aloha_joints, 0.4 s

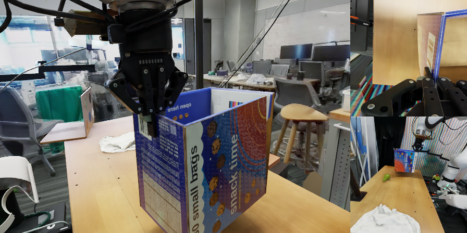R joints -14 -23 0 -137 1 114 66, 414 -101 281, 0 -2 -100, 98 17 0, 3. Camera 329 -391 393, 37 88 -30, 91 -41 -5
[-0.251, -0.401, 0.005, -2.388, 0.019, 1.989, 1.145, 0.04]

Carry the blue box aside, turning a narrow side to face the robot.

[-0.297, -0.340, 0.040, -2.418, 0.043, 2.070, 1.407, 0.00]
